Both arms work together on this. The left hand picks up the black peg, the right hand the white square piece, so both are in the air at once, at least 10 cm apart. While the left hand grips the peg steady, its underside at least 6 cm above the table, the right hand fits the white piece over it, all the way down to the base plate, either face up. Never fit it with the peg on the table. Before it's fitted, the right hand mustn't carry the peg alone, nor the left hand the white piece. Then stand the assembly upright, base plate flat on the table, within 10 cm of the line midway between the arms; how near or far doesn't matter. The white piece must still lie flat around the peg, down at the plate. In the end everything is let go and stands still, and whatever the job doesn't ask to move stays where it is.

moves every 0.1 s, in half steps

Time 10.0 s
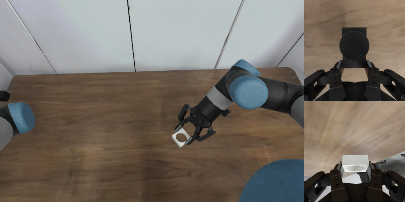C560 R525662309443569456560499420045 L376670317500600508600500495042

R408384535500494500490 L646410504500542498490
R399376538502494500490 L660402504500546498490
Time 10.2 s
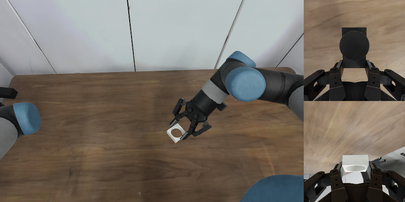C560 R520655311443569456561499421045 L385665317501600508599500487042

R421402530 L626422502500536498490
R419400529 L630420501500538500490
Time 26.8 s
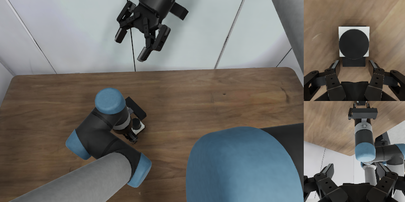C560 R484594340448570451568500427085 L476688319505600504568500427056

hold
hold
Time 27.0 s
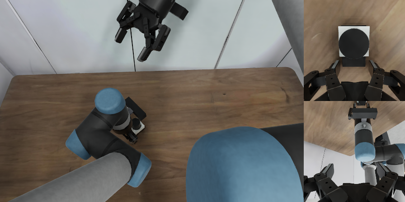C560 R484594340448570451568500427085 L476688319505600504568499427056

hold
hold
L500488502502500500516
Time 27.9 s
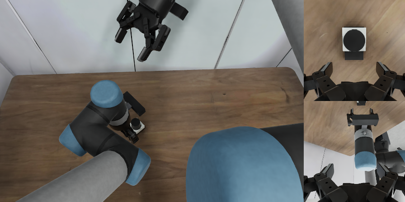C560 R484594340448570451568500427085 L475679319505600504568499427085

L496410497
L496434497
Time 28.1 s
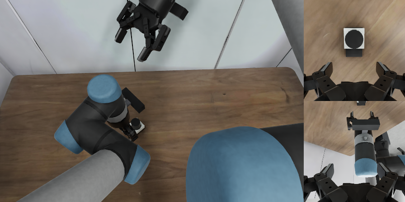C560 R484594340448570451568500427085 L475673319505600504568499427085

L498456498
L498474500
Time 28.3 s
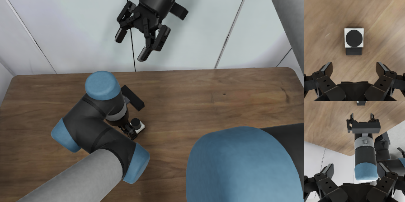C560 R484594340448570451568500427085 L475669318505600504568499427085

L500486500
L500490500
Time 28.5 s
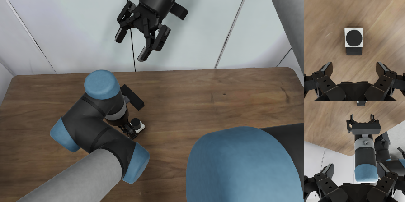C560 R484594340448570451568500427085 L475669318505600504568499427085

L500494500
L500494500
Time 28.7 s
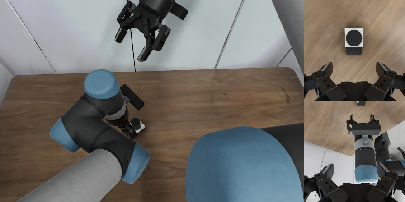C560 R484594340448570451568500427085 L475668318505600504568499427085

hold
hold
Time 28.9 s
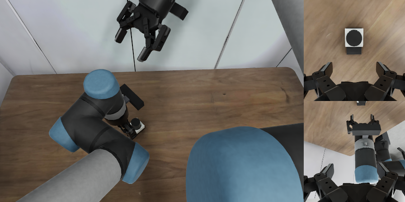C560 R484594340448570451568500427085 L475668318506600504568499427085

hold
hold
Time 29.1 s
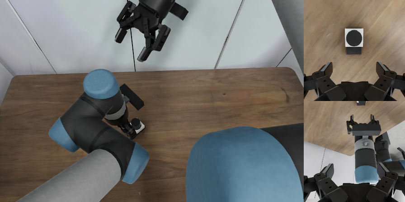C560 R484594340448570451568500427085 L475668318506600504568499427085

hold
hold
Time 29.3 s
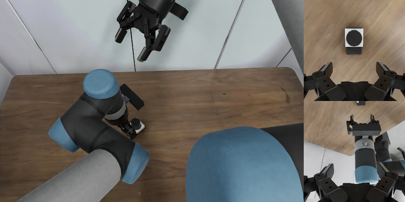C560 R484594340448570451568500427085 L475668318506600504568499427085

hold
hold
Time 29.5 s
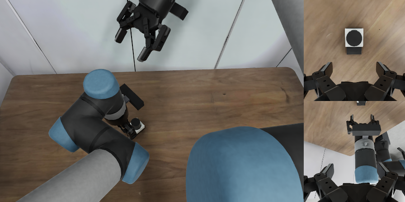C560 R484594340448570451568500427085 L475668318506600504568499427085

hold
hold
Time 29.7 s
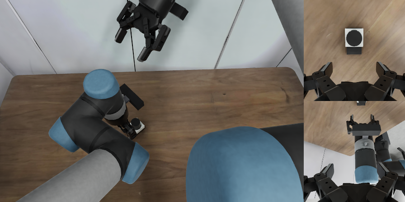C560 R484594340448570451568500427085 L475668318506600504568499427085

hold
hold
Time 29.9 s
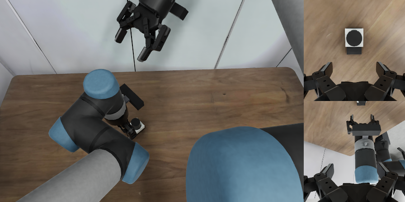C560 R484594340448570451568500427085 L475668318506600504568499427085

hold
hold
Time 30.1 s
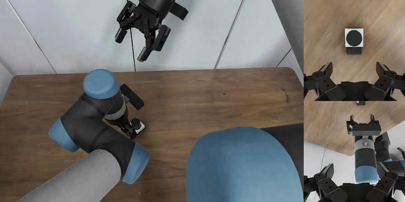C560 R484594340448570451568500427085 L475668318506600504568500427085

done
